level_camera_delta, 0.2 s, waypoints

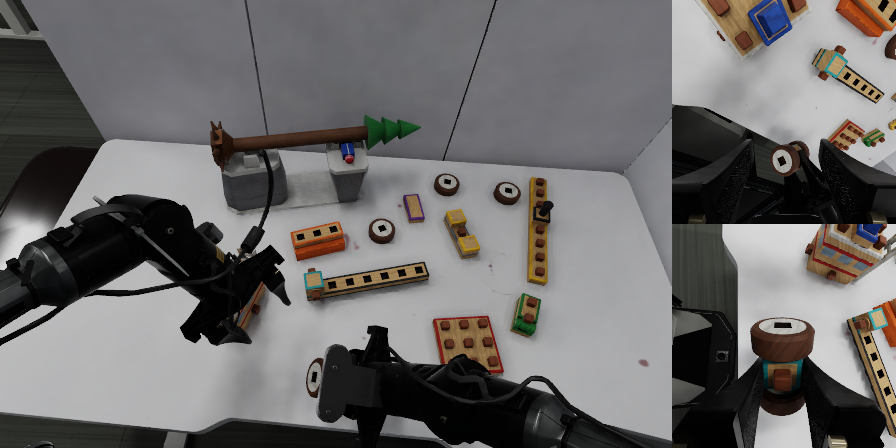R 8 600 154, -50 82 28, 15 -24 96, 31. L -99 529 222, 37 93 -2, 72 -28 63, 64. Camera 697, 0 82 57, 100 0 0

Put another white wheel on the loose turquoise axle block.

R518506498494486482469 L500500500500500500499
